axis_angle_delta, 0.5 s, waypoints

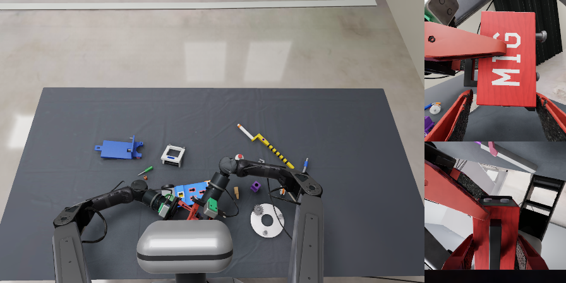R 257 1 187, -79 50 -34, -36 -84 -40, 52. L 277 29 148, -54 -84 12, -82 48 -32, 62. Camera 65 -30 1208, 45 -3 -89, -3 -100 2

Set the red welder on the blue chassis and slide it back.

right rotation: -0.44 -0.75 0.49 0.2; gripper: 1.1
left position: 1.3 2.4 -0.4; rotation: 0.90 0.37 -0.20 2.4; gripper: 6.3
